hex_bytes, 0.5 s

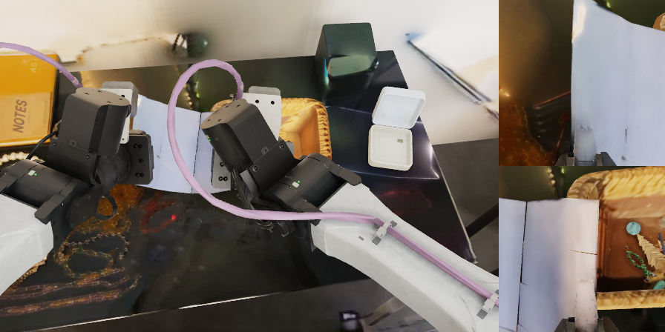R 18 630 349, -16 71 68, 98 16 6, 9. L -140 642 357, 13 72 68, 99 -12 -7, 8. Camera 834, 4 89 45, 100 -5 0

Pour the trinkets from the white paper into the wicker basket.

5C363B78D7AA64088BF0763862573E7DC61F81FF40
